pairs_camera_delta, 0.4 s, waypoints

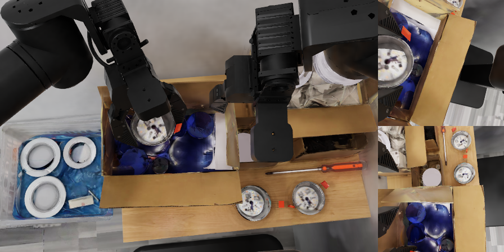R 93 -38 682, 0 19 98, -100 0 0, 57. L -63 12 720, 19 57 80, -92 40 -7, 80. Camera 986, 0 -29 -96

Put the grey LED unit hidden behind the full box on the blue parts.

R: position x=+0 y=+0 z=+0 rotation rx=-0.1 ry=+0.0 rz=+0.0 grip=-1 | L: position x=+26 y=+34 z=+40 rotation rx=+0.9 ry=+2.2 rz=+15.8 grip=-41
